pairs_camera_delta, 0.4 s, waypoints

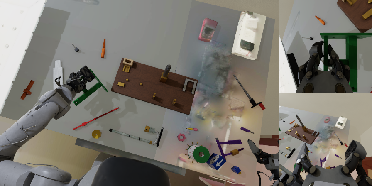R 465 161 693, -12 -88 46, 99 -13 1, 121. L -274 -86 939, 24 -54 81, 55 76 34, 13. Camera 1031, 0 -21 -98

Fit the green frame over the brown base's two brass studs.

L: position x=+59 y=-4 z=-32 rotation rx=+6.4 ry=-13.5 rz=+21.3 grip=-13
